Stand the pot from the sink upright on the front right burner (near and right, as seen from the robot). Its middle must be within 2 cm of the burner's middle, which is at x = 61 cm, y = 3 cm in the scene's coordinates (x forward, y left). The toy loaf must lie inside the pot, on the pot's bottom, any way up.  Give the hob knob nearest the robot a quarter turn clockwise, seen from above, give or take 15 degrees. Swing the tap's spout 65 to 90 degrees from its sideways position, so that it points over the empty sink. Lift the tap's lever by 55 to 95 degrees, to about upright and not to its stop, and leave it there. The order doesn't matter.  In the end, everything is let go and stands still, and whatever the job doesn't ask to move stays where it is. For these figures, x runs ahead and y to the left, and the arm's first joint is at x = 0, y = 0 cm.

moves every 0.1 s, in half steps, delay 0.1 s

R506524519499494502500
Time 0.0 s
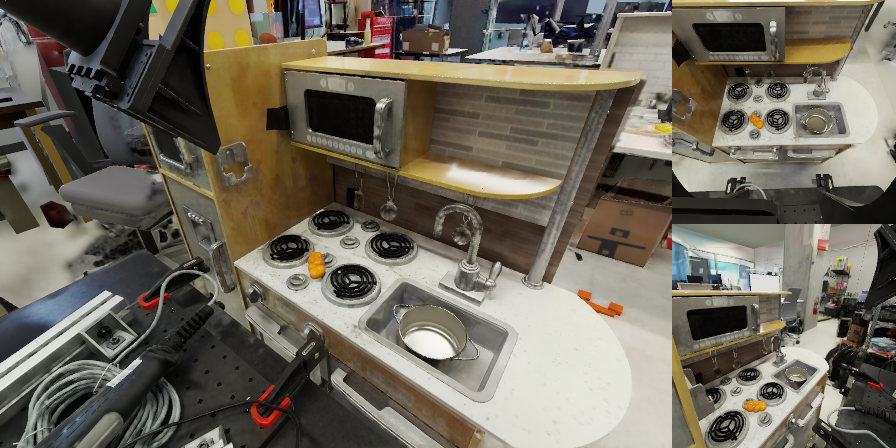C533 R466531330549567556575500433073

R511546536497488501500
R516572552497484503500
R513580543492484506500
R510600546489482509495
R506600549489480509495
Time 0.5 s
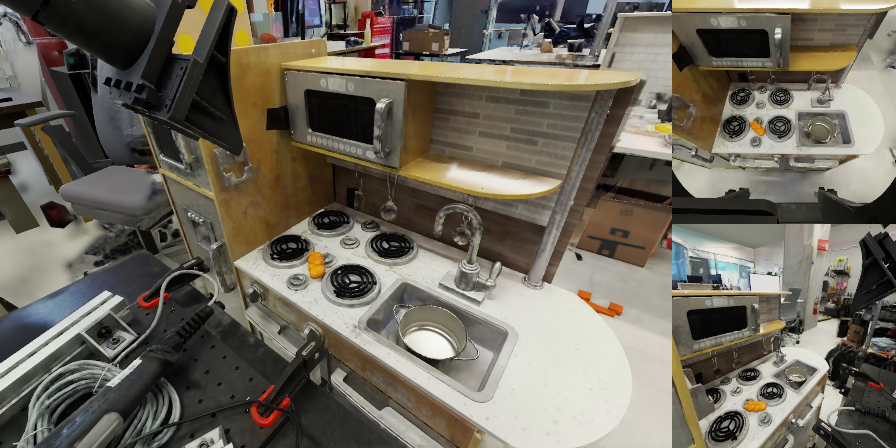C533 R470534335548565559577500436072

R509604558491476507500
R503592546489480507500
R504594544489480507500
R503594547491478507500
R506606555491476507500
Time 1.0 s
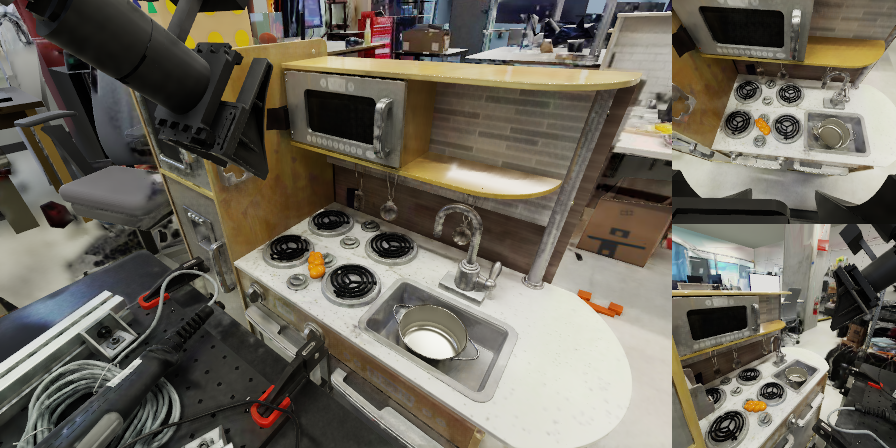C533 R473545344542567562583500444067

R501596540489480509500
R499596540489478507496
R499592544492478506500
R504602554492476506500
R500588542492480506500
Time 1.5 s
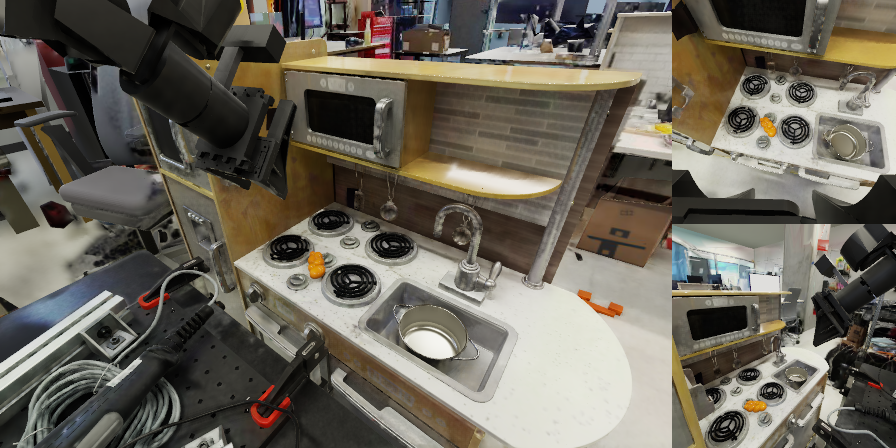C533 R476558353534569564588500452061

R503580546494480506500
R509570554497478503500
R514578564497476501500
R504572548497480503500
R500580542494478504496
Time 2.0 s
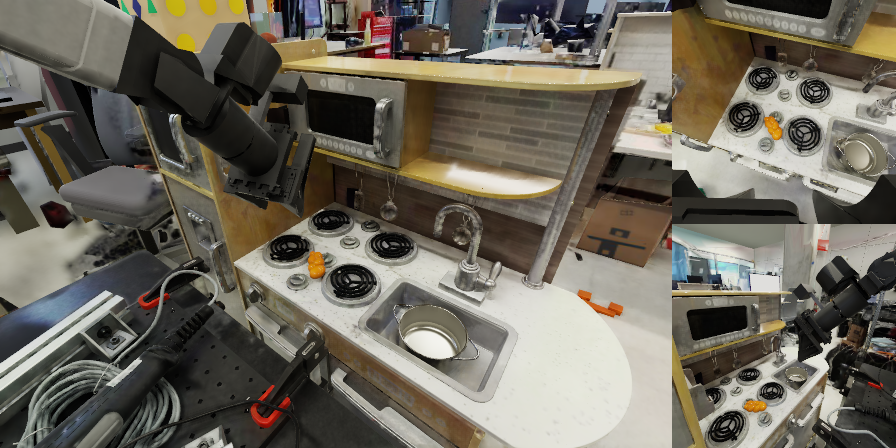C533 R478571362527571565592501461062

R503582547494478504500
R509590560494476504500
R501580545494480504500
R497584539494478506500
R498586542494478506500
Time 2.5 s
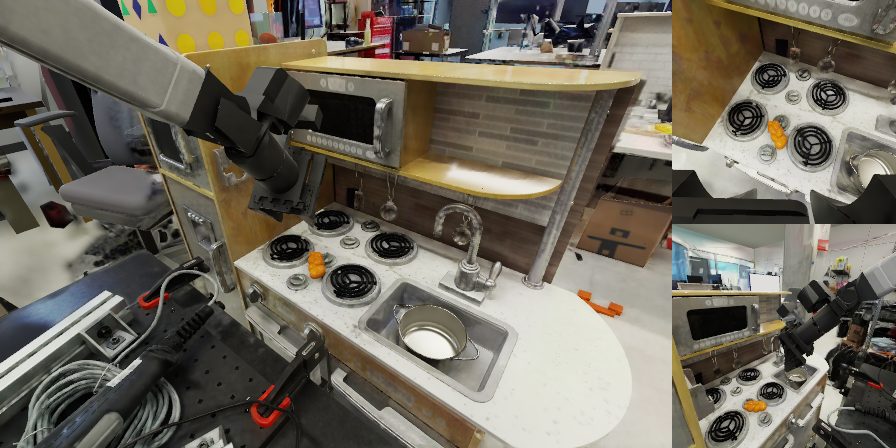C533 R481581371519573566595502470056

R503596552494476506500
R496586537492480506500
R491592533491480507500
R492594535491478507500
R496602543491476507500
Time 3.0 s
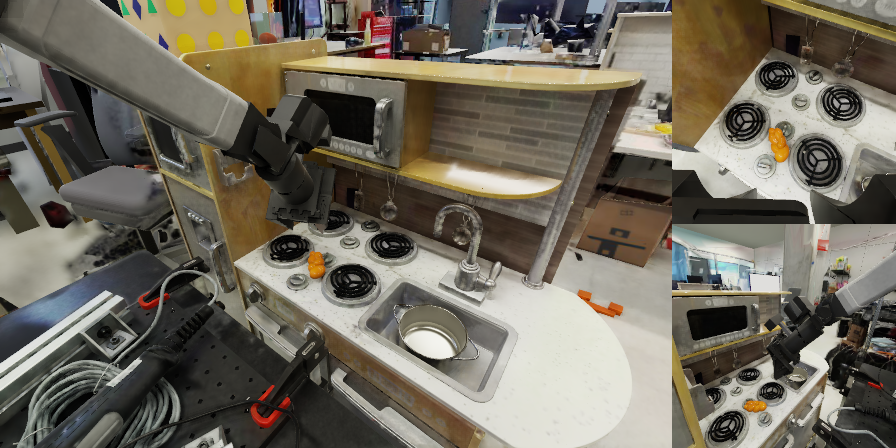C533 R485591381513572568598502479056

R487598525487480508500
R479598512483482511495
R475592504483482513495
R477588505485484512500
R475586498485486512500
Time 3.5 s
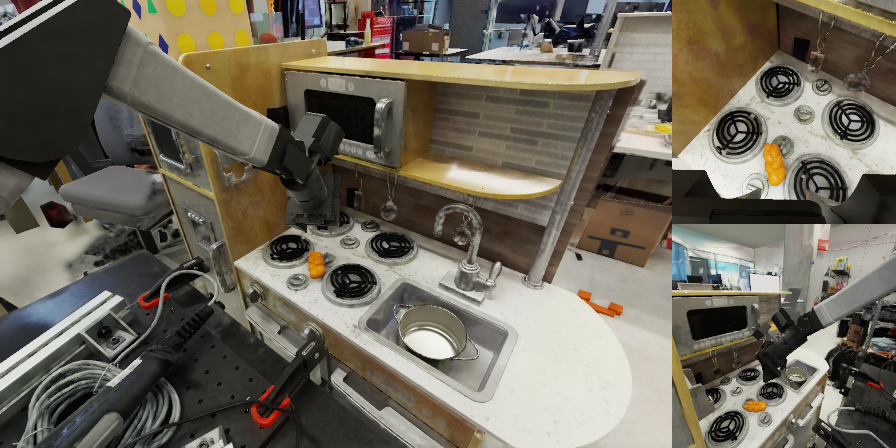C533 R489599390508571569599500488049

R471586492483486513500
R470582490483488513500
R470578490483488513500
R469576487483490513500
R469576485485490514500
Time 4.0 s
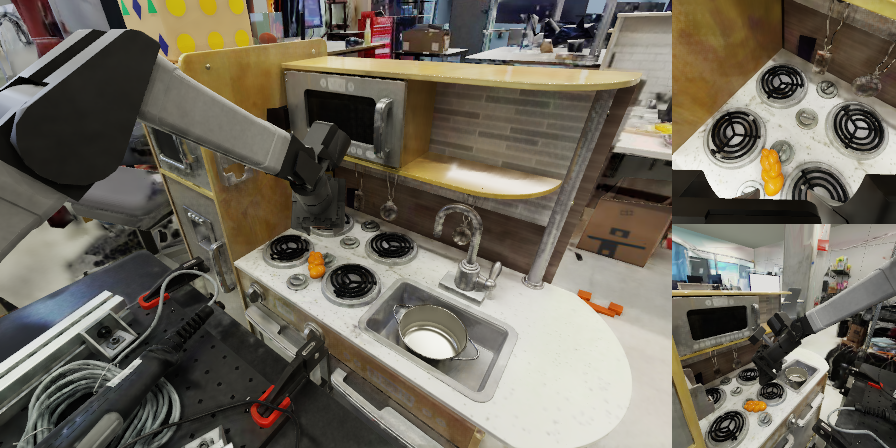C533 R490603394505572569600501492051

R469578485483490513500
R469576481483492513500
R467572478483492511500
R464568475485494512500
R466566476485494512500
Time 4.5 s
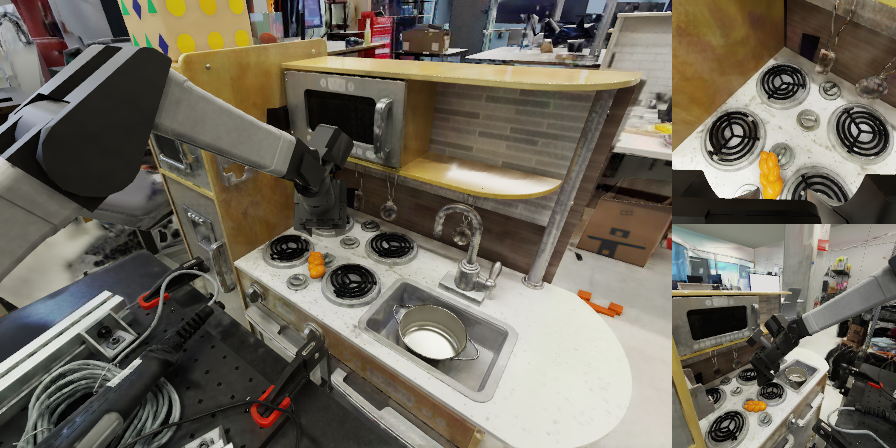C533 R491605395503572569600501494051

R466566476485494512500
R467566474485494512500
R471562475485494512500
R476546479489496509500
R486524487494498506500
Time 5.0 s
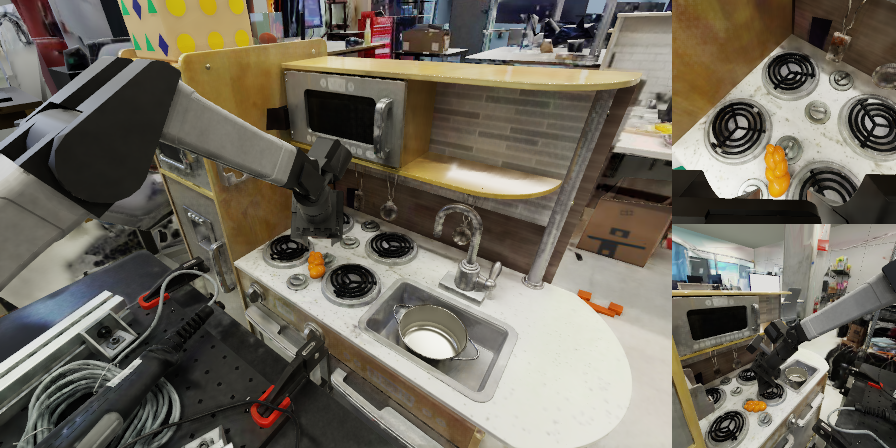C533 R487611393499576565600504496051

R497502497
R502494501
R504494501
R504494501
R504496499
R504496501
R504496501
R504494501
R504496501
R504496501
R500518513505500493500
R495542526509498486500
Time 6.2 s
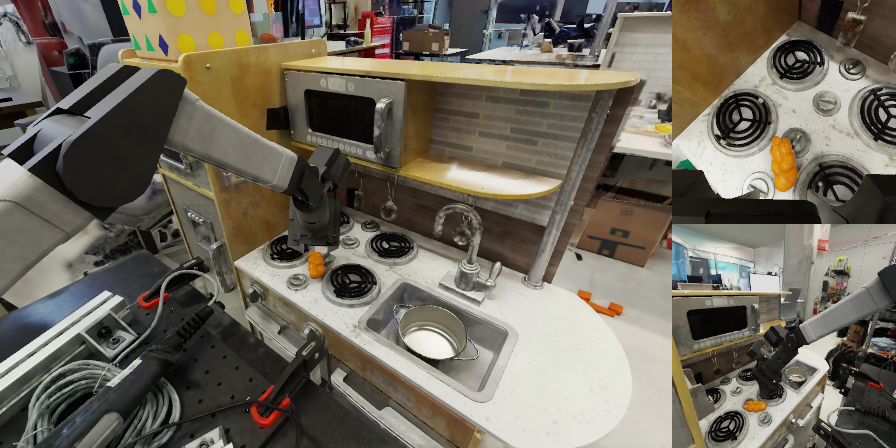C533 R486614392497577564600506497051

R496540524508498488500
R496552530508498488500
R501558528506498487500
R505556523506500489500
R508552520503502491500
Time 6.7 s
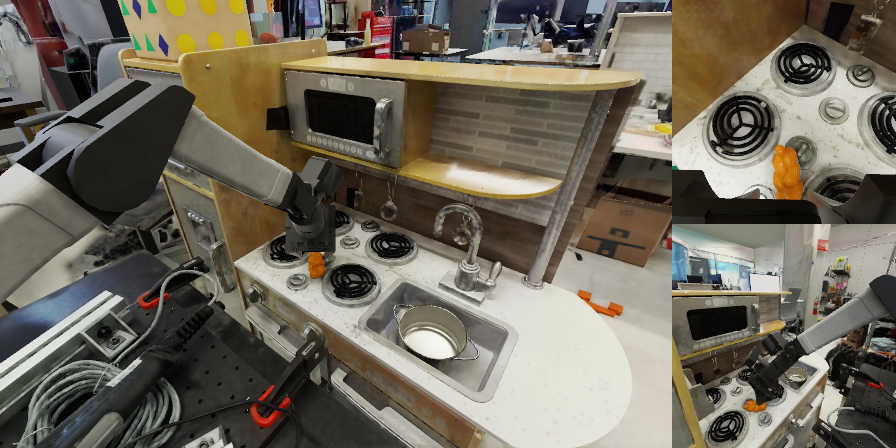C533 R484620395498574567600503500051

R512540521503502491500
R516530527503502491500
R518514527505502491500
R518508527505502491500
R515508524503504491500
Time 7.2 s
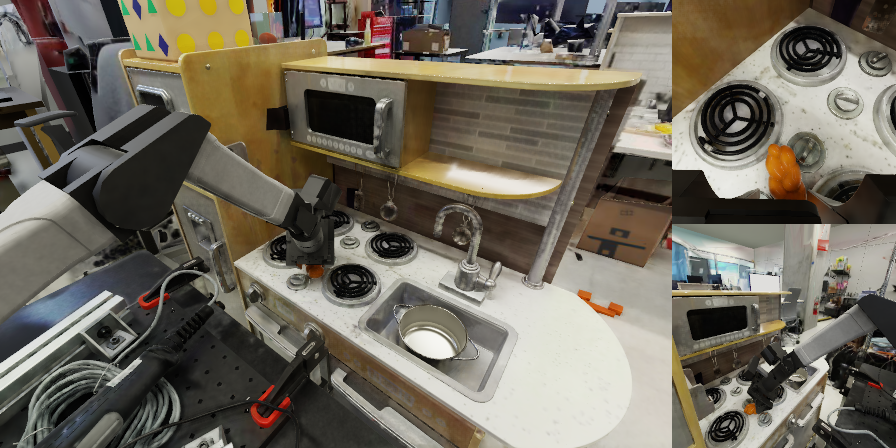C533 R483628396498574567600503501051

R514514526503504491500
R511520523503504492500
R510522520502502494500
R511516517502504494500
R513508517502504494500
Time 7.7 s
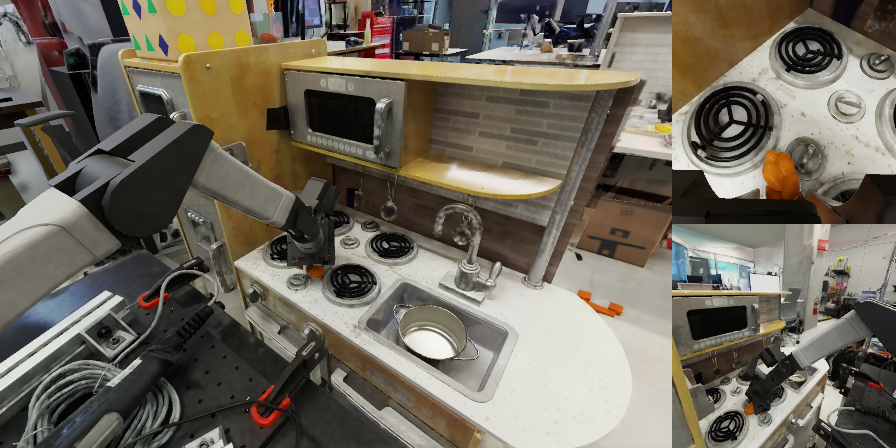C533 R483630398498574567600501501051

R512502515502504494500
R512502515502504494500
R511504512502504494493
R509506511502504494493
R507504511501502496487
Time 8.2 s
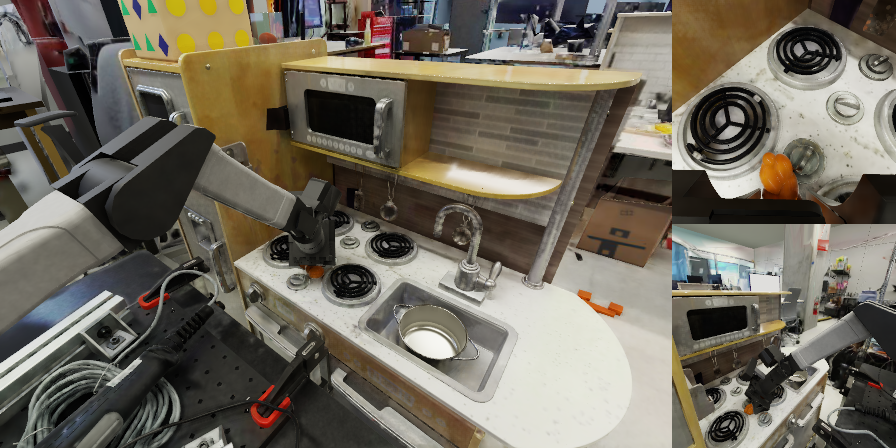C533 R484631399499574568600501501046

R507504509501502496487
R508502507501502496493
R509502505503502497487
R509502505504502495493
R509502505504502495493
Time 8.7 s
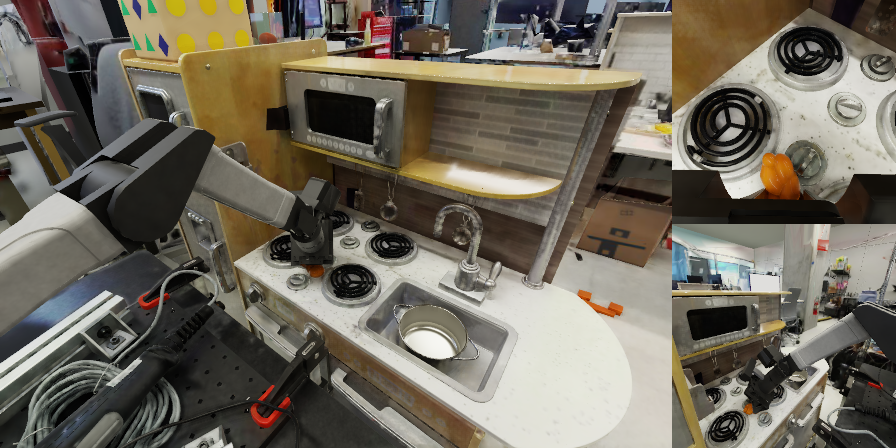C533 R484631399499574567600501501039

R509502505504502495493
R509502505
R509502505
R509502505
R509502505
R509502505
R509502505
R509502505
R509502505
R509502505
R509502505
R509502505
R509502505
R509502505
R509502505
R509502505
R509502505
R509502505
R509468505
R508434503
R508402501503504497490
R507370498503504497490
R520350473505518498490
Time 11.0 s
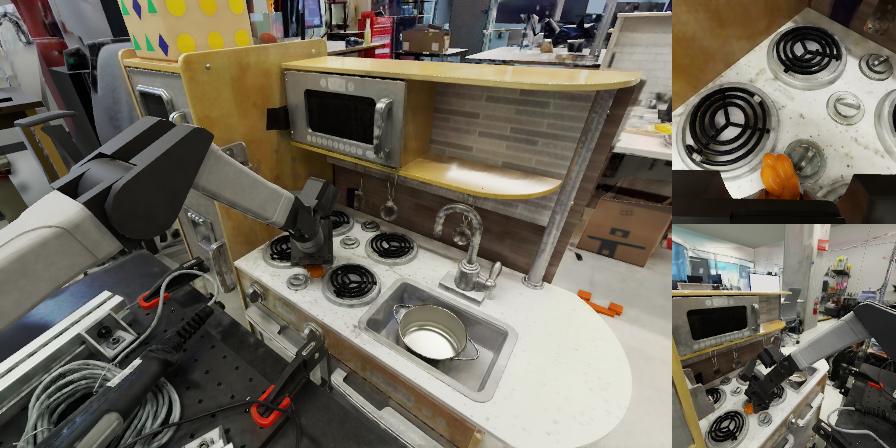C533 R484630399501574567600499500038

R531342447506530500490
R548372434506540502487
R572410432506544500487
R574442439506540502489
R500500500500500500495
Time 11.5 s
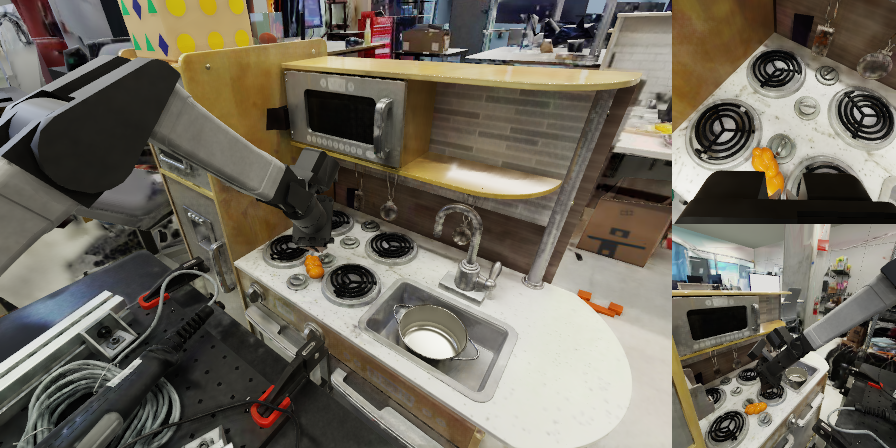C533 R491614391514573567598497483008

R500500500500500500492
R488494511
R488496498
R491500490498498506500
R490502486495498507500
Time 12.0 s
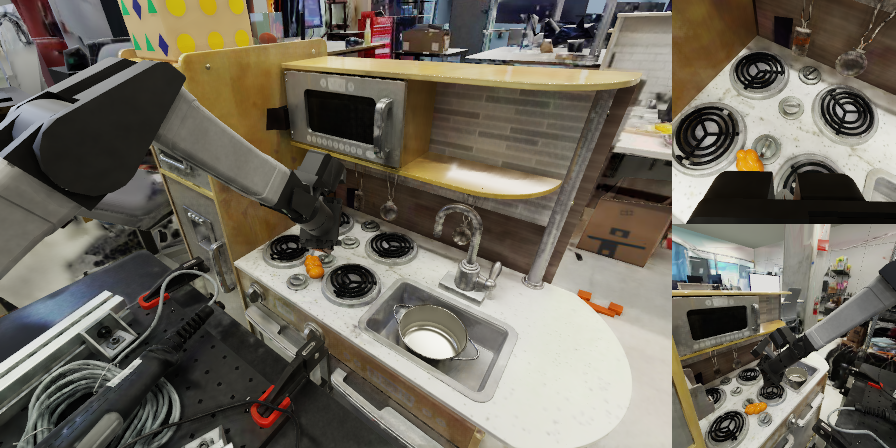C533 R494614392519571568598495479000

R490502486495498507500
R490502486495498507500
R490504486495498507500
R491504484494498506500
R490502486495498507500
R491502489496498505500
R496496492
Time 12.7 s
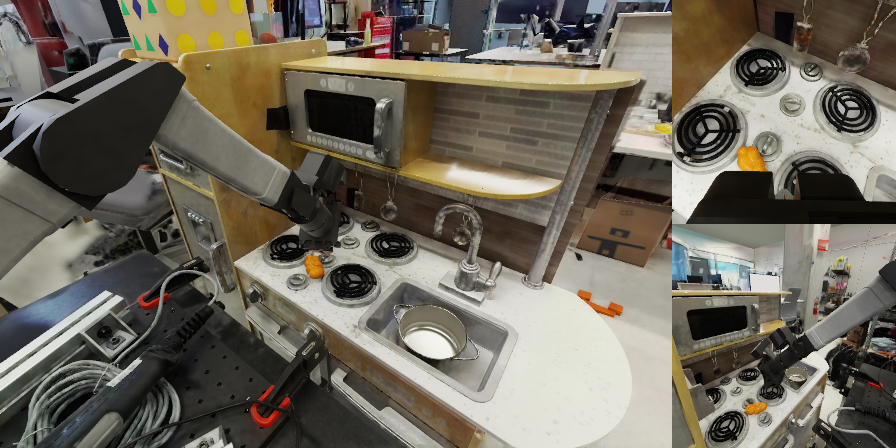C533 R493614391518572567598496479000

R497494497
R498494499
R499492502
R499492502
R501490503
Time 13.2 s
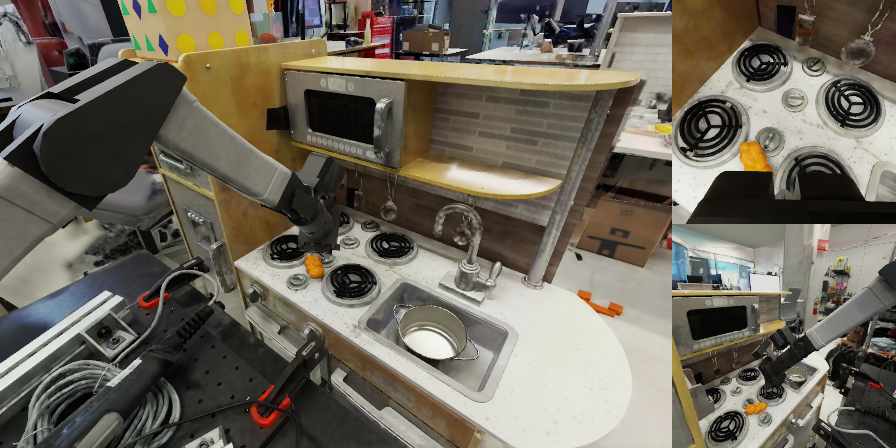C533 R492615389516573566598498479000

R503490503
R504486506
R506486508
R506486508
R496488511501486498513
R487490512499470497513
R478490516498458499521
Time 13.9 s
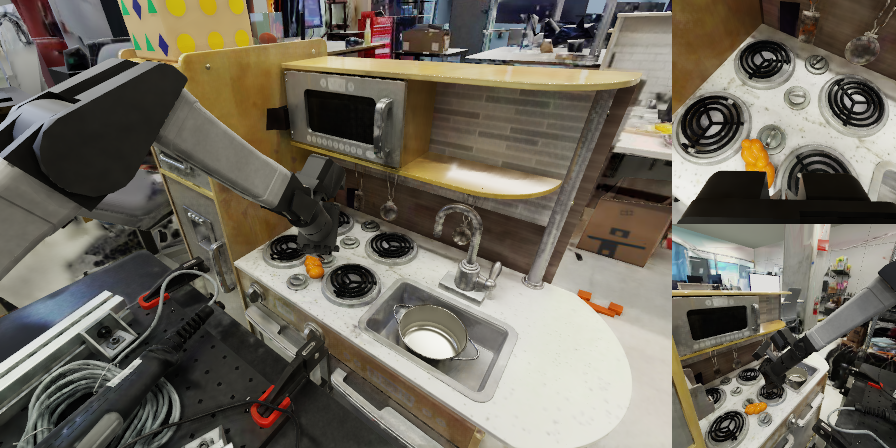C533 R491616389514574566598497483009

R474492519498452499510
R473502516496452501519
R471516509493456502511
R468534500490460505507
R463556491487462508511
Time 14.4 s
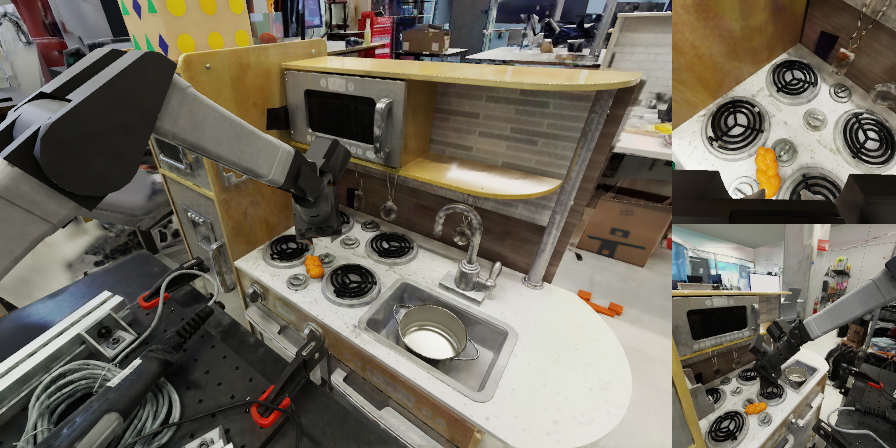C533 R489607394499572569599493509039

R457570485484464509511
R455574482482464509507
R461566484484472509500
R470556488487482508500
R476550490489490507500
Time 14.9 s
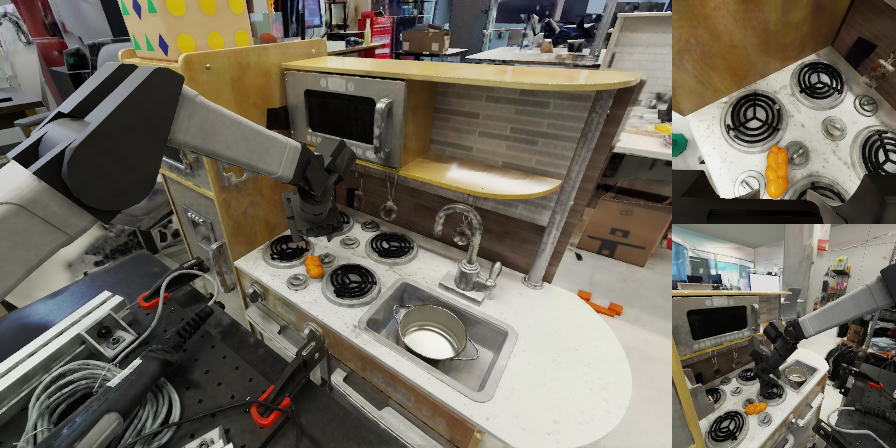C533 R486609394485574565596494528050

R480550491491494507500
R484548492492496506500
R487548495494498506500
R487544494494500506500
R490534492494500504500
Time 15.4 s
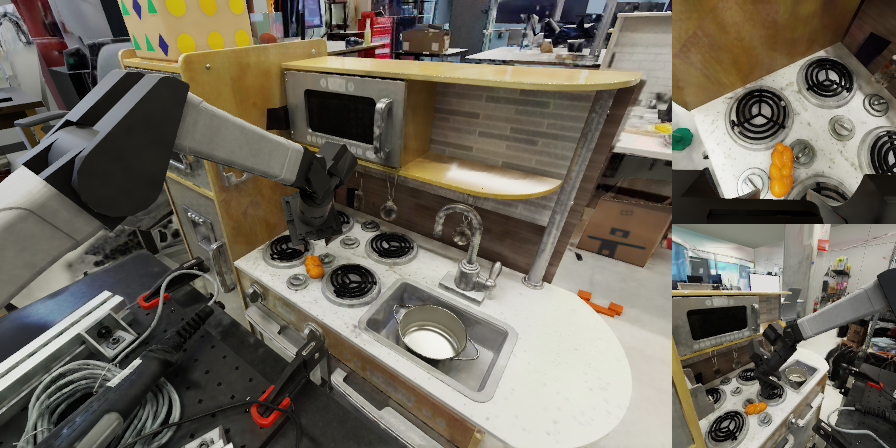C533 R485612393482576563595497531050

R492514497
R499498504
R502490507
R502490507
R502490507
R502492507
R502492507
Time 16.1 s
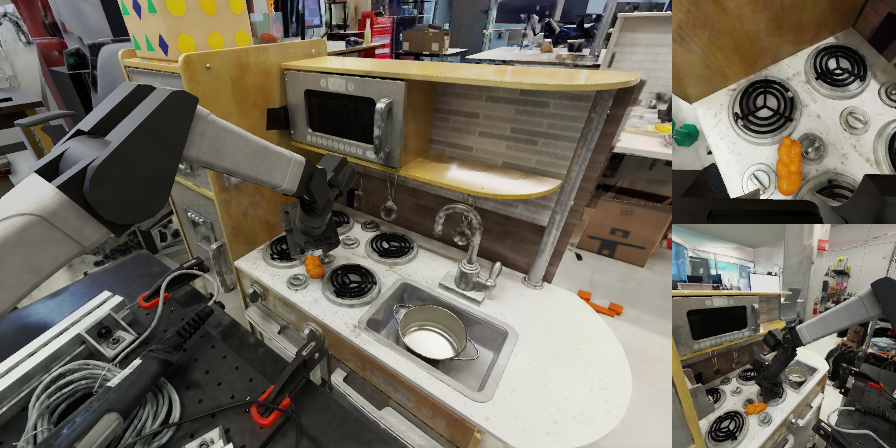C533 R483617392480577561595500531050

R504492506
R505492504
R507492505
R507492505
R505492504
R505492504
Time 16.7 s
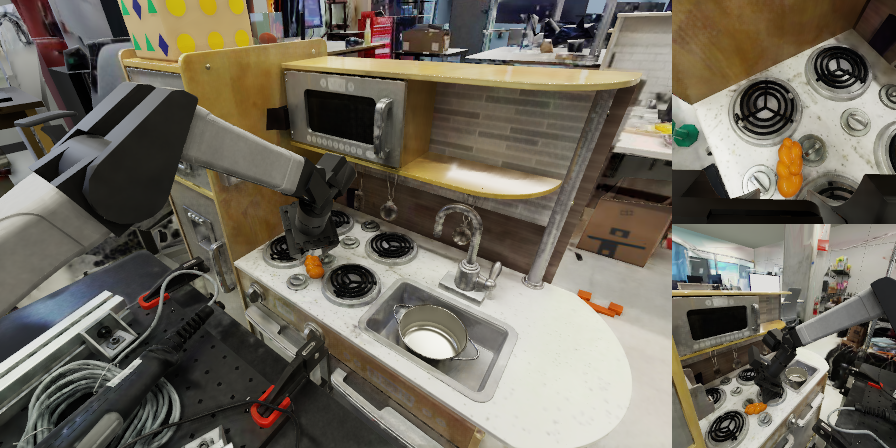C533 R483617392480577561595499531050

R506492502
R504494501
R504494501
R504512514503502499500
R506530525505504498500
R505548534505504498500
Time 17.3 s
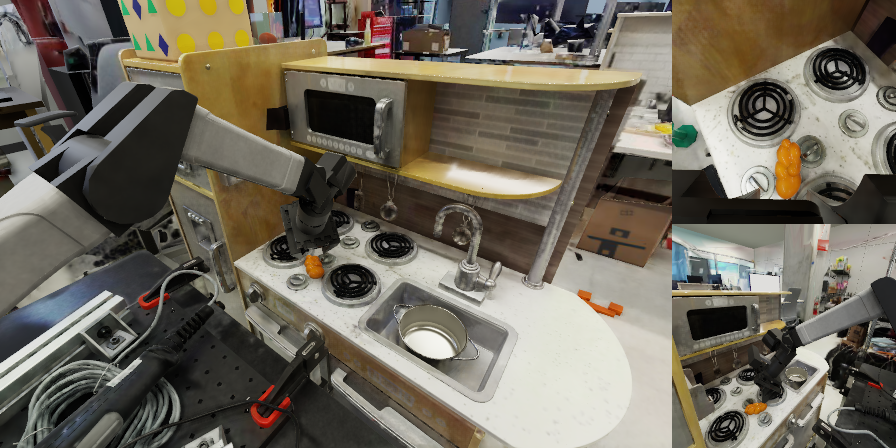C533 R484615393481576562595498531050

R497572527503504499500
R485588507496502505500
R479592493491502507500
R486580493492502506500
R491564497492504504500
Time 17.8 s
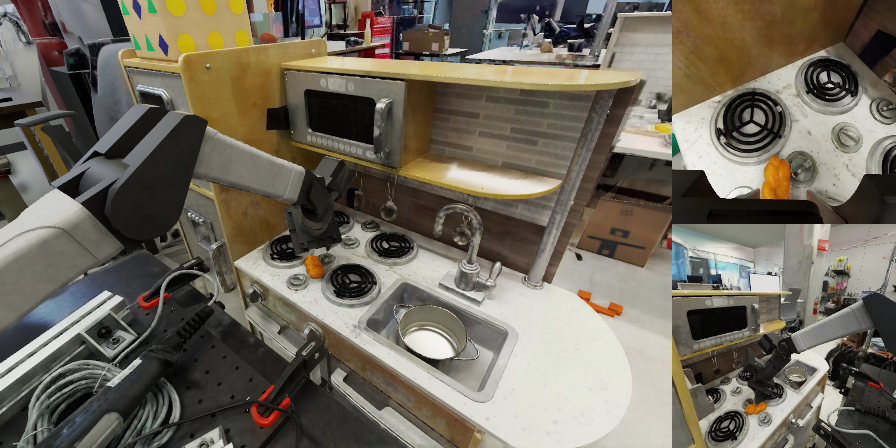C533 R485621399483573566595494530050

R492550497495502502500
R491550497495502502500
R487556494492502504500
R486564491492502504500
R485570488490502505500
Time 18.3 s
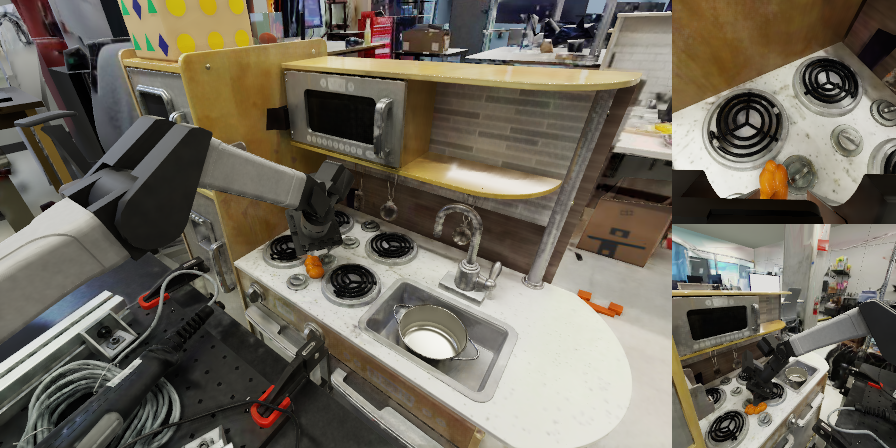C533 R485622402484572567595493530050

R484566484490502505500
R486560485490502505500
R485552482490502505500
R487548483490502505500
R487548483490502505500
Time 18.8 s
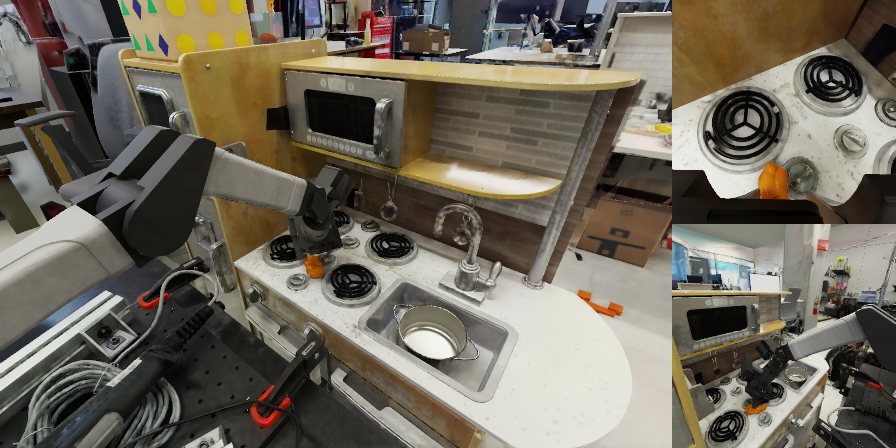C533 R485625402484572567595493530050

R485548482490502505500
R486546480490502505500
R487534483492502506500
R492520487495502502500
R497508490
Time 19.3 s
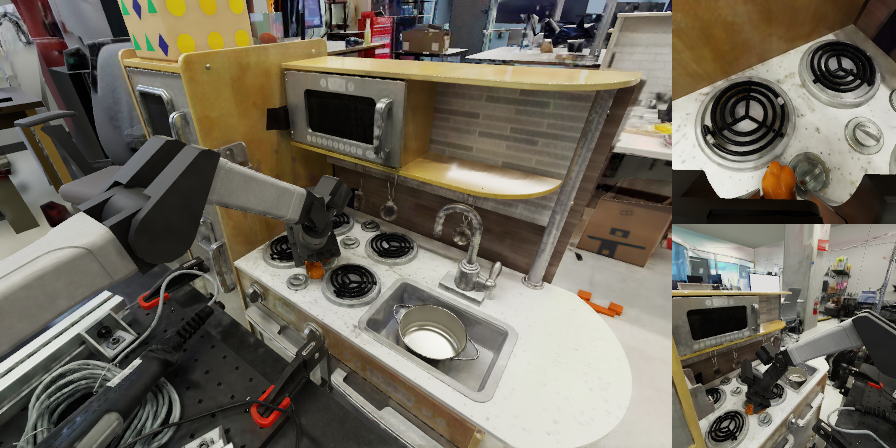C533 R484630401484574565595495529050

R498502493
hold
R500494500
R500496500
R500496500
R500496500
R500496500
R500496500
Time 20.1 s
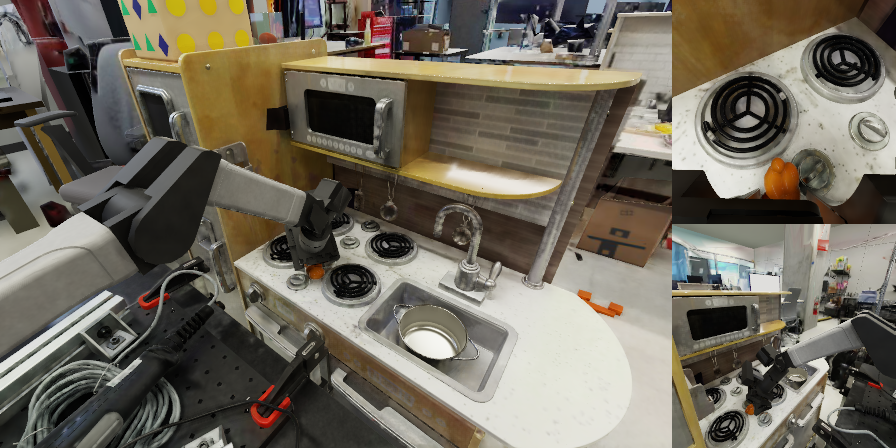C533 R483631400484575564596496529050

R500496500
R500496500
R500496500
R500496500499500502495
R500496500499500502495
R500496500499500502489
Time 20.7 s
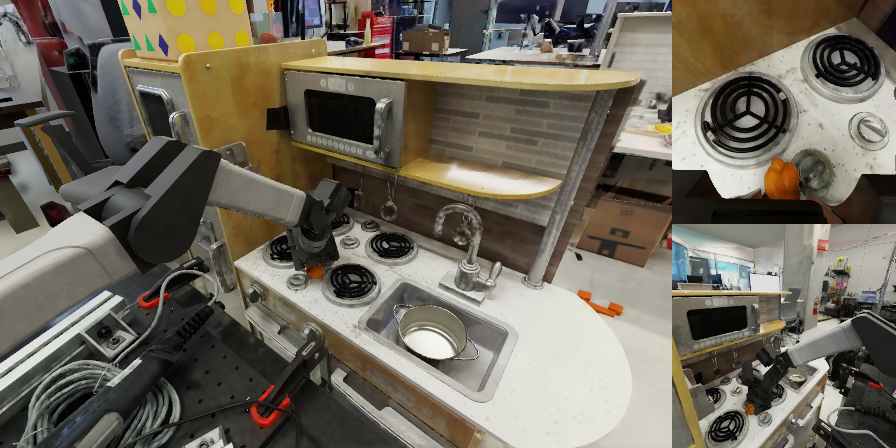C533 R483632400484575564596496529045

R502494501500498500489
R502494501500498500489
R504494501500498500489
R503494503501498498489
R503494503503500499489
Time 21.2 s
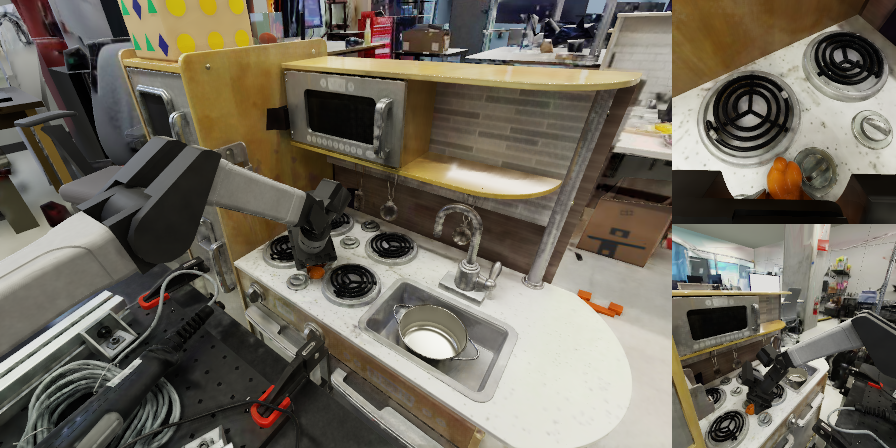C533 R483632399483575564596497529037

R506494508503500497495
R506494506503500497495
R506494508503500497495
R506494506503500497505
R506494508
R506494506
R506494506
R506494506
R504496506
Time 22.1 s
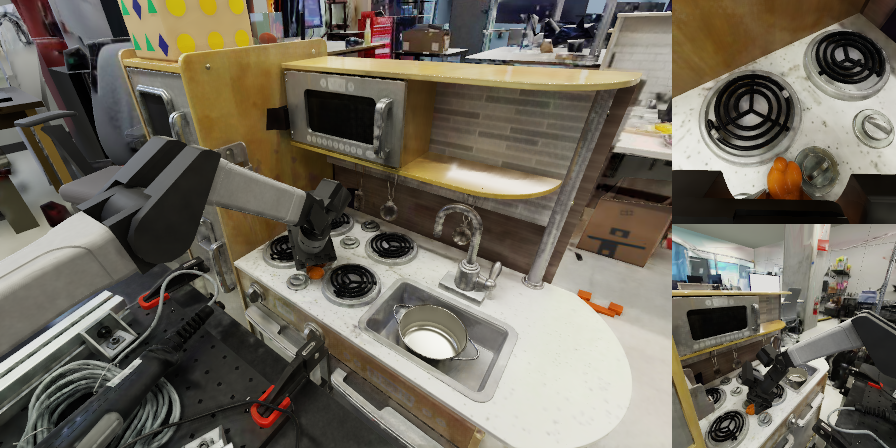C533 R483632399483575563596498529037

R504496506
R503496503
R502498501
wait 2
R502486501
R502472501
R500460500
R500446500
R500448500
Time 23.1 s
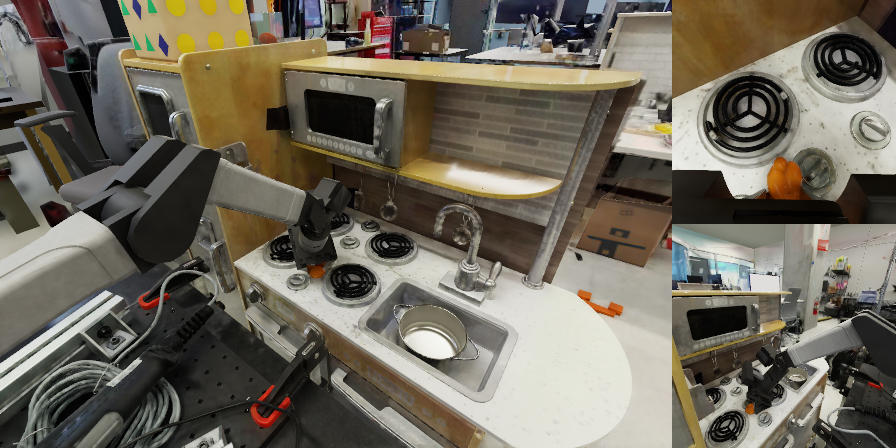C533 R483631400483575564596497529037

R500456500
R498470495
R493484491
R491490489
R491490489
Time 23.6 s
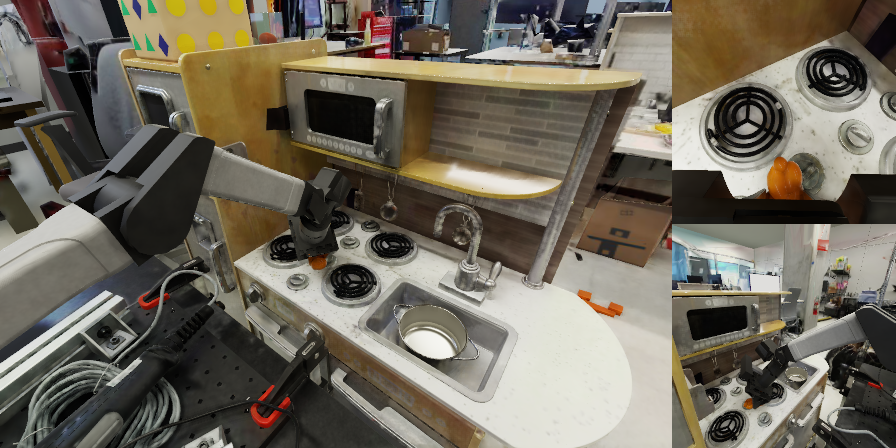C533 R484626401485574565596495529037

R493488491
R495486496
R499488497
R499496497
R498504495
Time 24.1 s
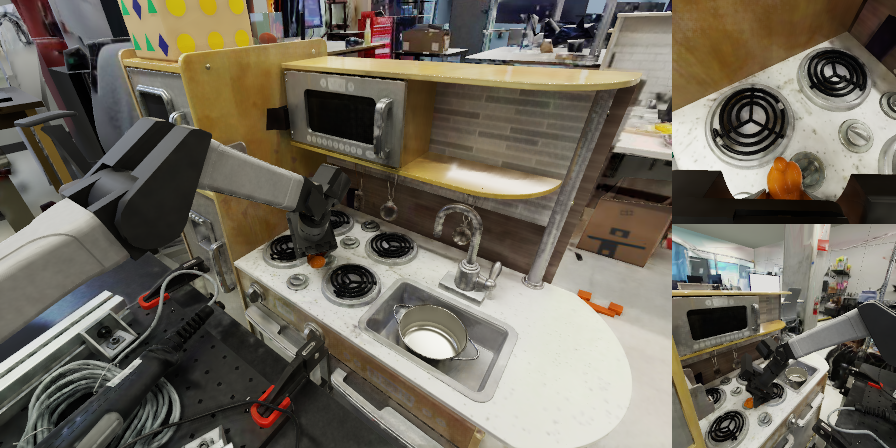C533 R484624400484574565596495529037

R496508494
R497506497
R498506499
R498506499
R498504499
R500504500
R500504500
R500504500
R499476496
R501450492
R510426476502510501500
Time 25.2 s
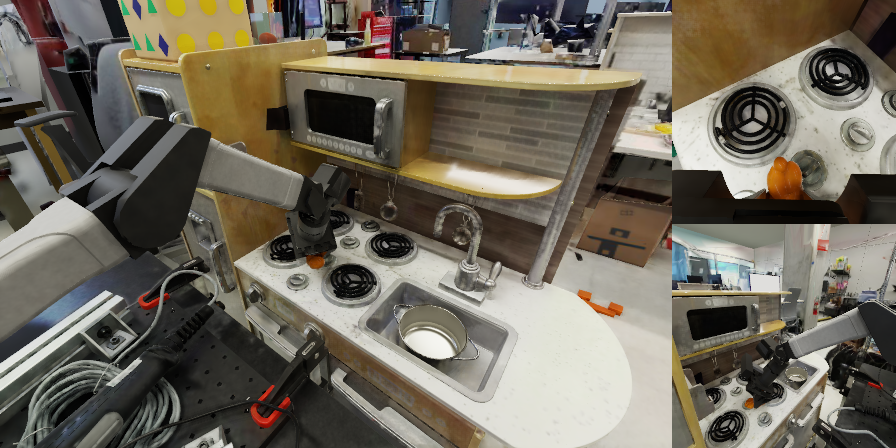C533 R483624399483575564596497529037

R524404468504520499500
R548410459510536497500
R578424459513550494500
R572454474513542494500
R579478474510546495500
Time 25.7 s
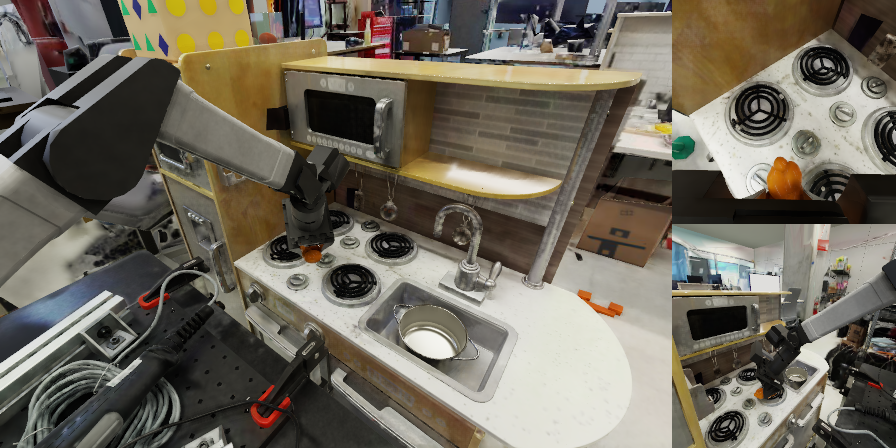C533 R485612389490576564599499516037

R579488472510548495500
R560490480510540497500
R571482478512544496500
R586474477515548494500
R575470486513540494500
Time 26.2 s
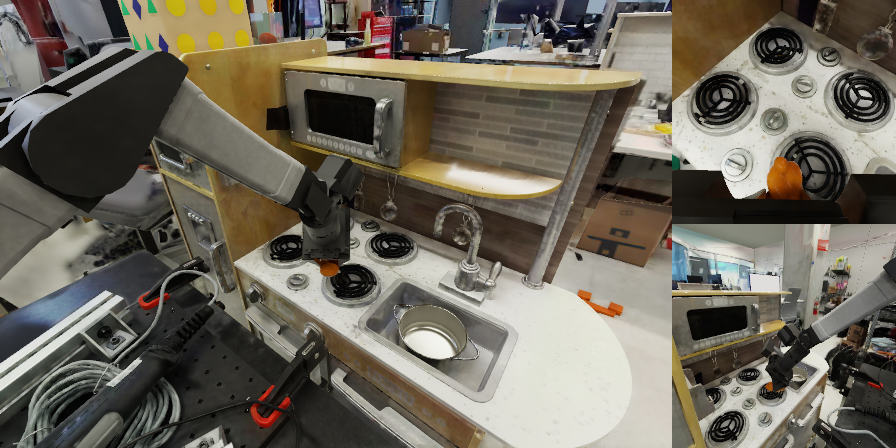C533 R494614381505577564600499493037

R584472478513544494500
R588476473513550494500
R568478481512540496500
R575480473510544495500
R581482467510550495500
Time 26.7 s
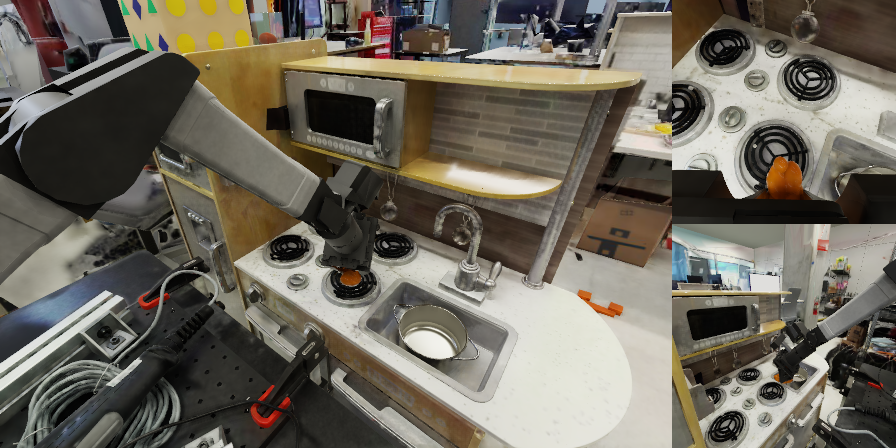C533 R506614374522575562595498469037

R567484477510540495500
R574488469510546495500
R579492462510550495500
R566494470510542497500
R572498464510544497500
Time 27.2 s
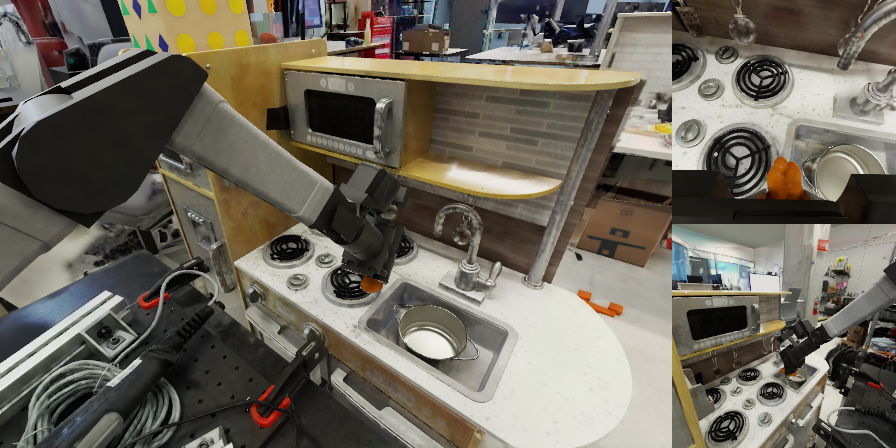C533 R517613368537574556585497447037

R580502460510548497500
R567502472510540497500
R574506471510542495500
R571516472510542497500
R567526470509540499500
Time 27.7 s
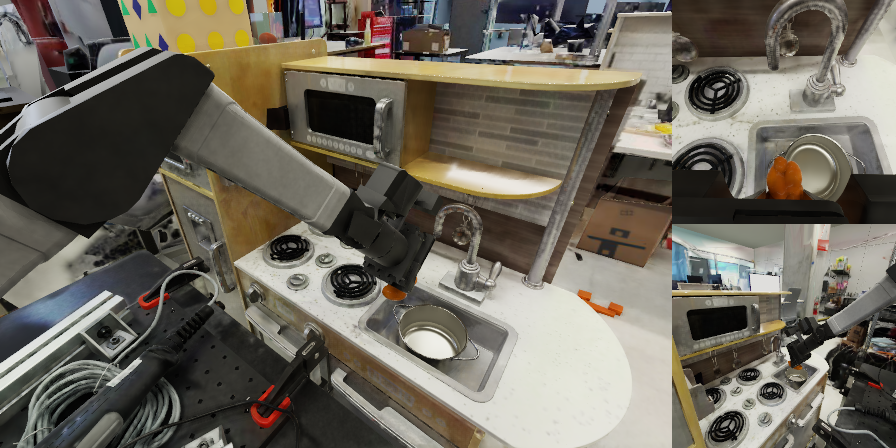C533 R528610360550572548571498429037

R551536475506532500500
R536552475503524503500
R529560478502516505500
R527562484503512503500
R525558483503510503500
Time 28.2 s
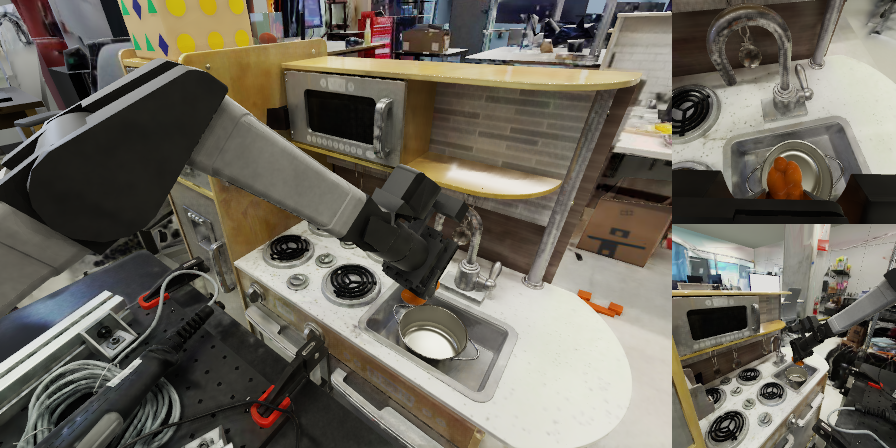C533 R536610356557570542561498421037

R524552485503510503500
R525548490504510501500
R524544491504508501500
R520548490504508501500
R518548489501508503500
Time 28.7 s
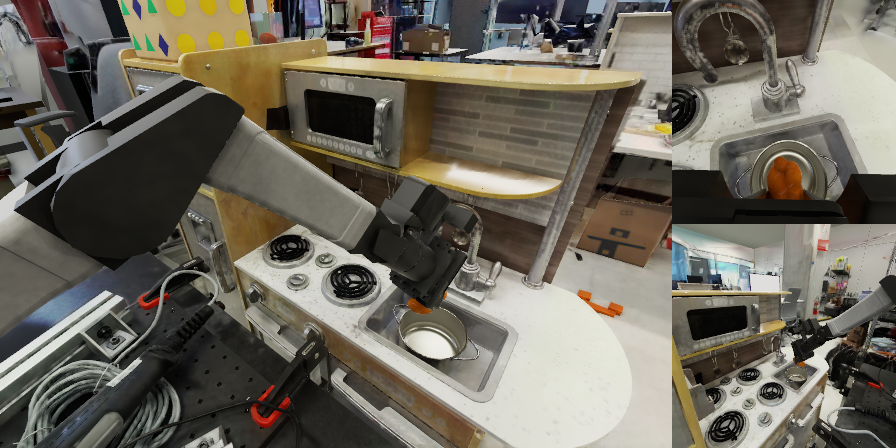C533 R539613354558570541559499419037

R514546490501508503500
R511542493501506503500
R508540494501506503500
R506540494503506503500
R506540494503506503500
